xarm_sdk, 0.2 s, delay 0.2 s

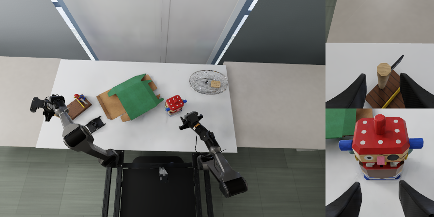R 268 -164 173, 64 41 -65, 52 -85 -2, 45. L 266 693 206, -1 69 -72, 100 2 0, 42. Camera 0 0 1108, 32 -2 -95, 3 -100 3
right.set_servo_cartesian([268.2, -163.8, 173.3, -177.8, -49.8, 29.9])
right.set_gripper_position(386)
left.set_servo_cartesian([265.8, 693.4, 206.5, -179.7, -43.7, 90.7])
left.set_gripper_position(358)

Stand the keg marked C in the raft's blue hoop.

right.set_servo_cartesian([268.2, -163.8, 173.1, -177.9, -49.6, 30.0])
right.set_gripper_position(380)
left.set_servo_cartesian([267.6, 705.7, 199.9, -180.8, -44.4, 91.2])
left.set_gripper_position(360)
